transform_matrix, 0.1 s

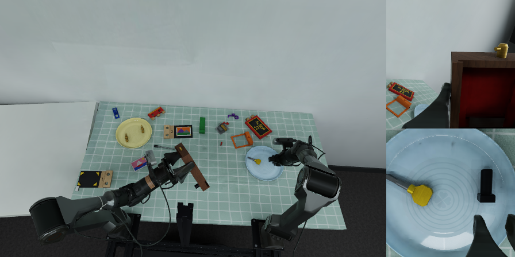R 303 -374 53, 19 3 -98, 7 -100 -2, 26. L 181 55 303, 56 -79 23, -75 -38 54, 86. Camera -141 30 1025, 53 1 -85, 6 -100 3
right matrix: 0.980 0.066 0.185 0.303 0.062 -0.998 0.028 -0.374 0.186 -0.016 -0.982 0.053; gripper: 0.026
left matrix: 0.342 -0.751 0.564 0.181 0.475 -0.380 -0.794 0.055 0.811 0.539 0.227 0.303; gripper: 0.086

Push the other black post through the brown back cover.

right matrix: 0.980 0.066 0.187 0.301 0.062 -0.998 0.024 -0.376 0.188 -0.012 -0.982 0.064; gripper: 0.028
left matrix: 0.342 -0.751 0.564 0.181 0.475 -0.380 -0.794 0.055 0.811 0.540 0.227 0.303; gripper: 0.074
